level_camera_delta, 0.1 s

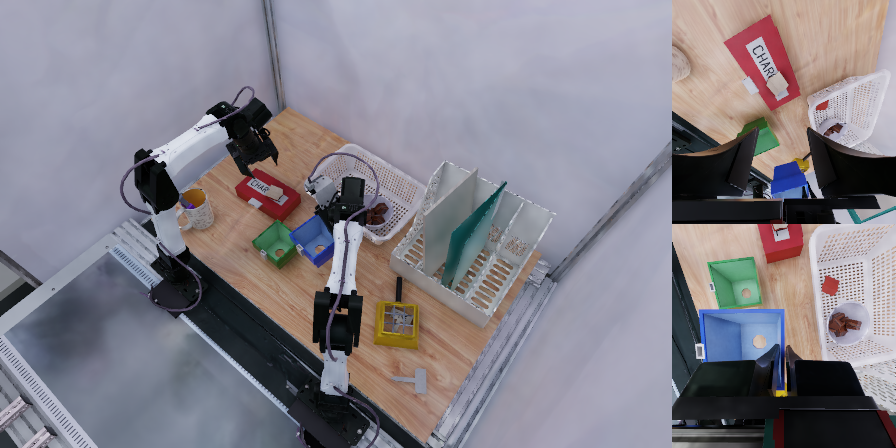R -14 1025 665, -38 75 53, 77 -6 64, 8. L -224 1015 876, 8 94 34, 85 -24 47, 71. Camera 1235, 0 84 55, 100 0 0

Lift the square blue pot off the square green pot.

R492545502499462509492 L500520505482472500499
